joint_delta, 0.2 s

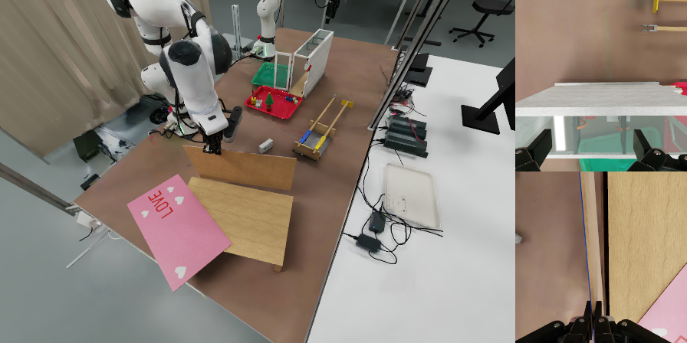R joints -26 2 -6 -109 3 108 -49, 478 -805 321, -3 7 -100, 27 -96 -8, 5. L joints 1 2 -27 -99 1 100 -23, 520 291 402, 0 1 -100, -4 -100 -1, 87. Camera 846 -1158 864, -30 51 -81, 87 48 -2

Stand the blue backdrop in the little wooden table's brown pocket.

R495499501498504498499495 L500500500500500500500501
